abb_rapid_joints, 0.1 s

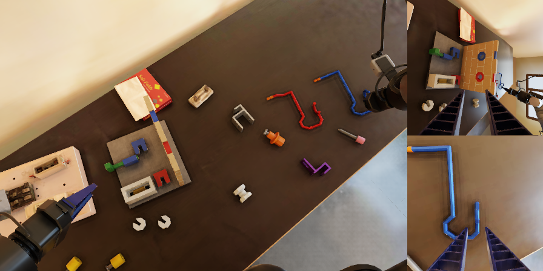R joints 45 -115 -28 -80 -111 48 -98, 362 -629 37, 34 -21 -92, -6 -98 20, 30. L joints 46 103 64 -132 128 31 37, 375 149 215, 54 -66 -52, 12 -55 82, 37. Camera 191 -20 810, 32 -14 -94, -39 -92 0
T_ROB_R: MoveAbsJ [45.3,-115.2,-27.5,-79.5,-110.6,47.8,-98.2], vmax, fine, tool0;
T_ROB_R: g_MoveTo 30.0;
T_ROB_L: MoveAbsJ [45.7,103.3,63.7,-132.3,127.6,30.7,37.1], vmax, fine, tool0;
T_ROB_L: g_MoveTo 36.7;

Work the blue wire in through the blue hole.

T_ROB_R: MoveAbsJ [51.6,-119.4,-26.9,-76.8,-117.6,42.4,-101.5], vmax, fine, tool0;
T_ROB_R: g_MoveTo 29.3;
T_ROB_L: g_MoveTo 37.2;
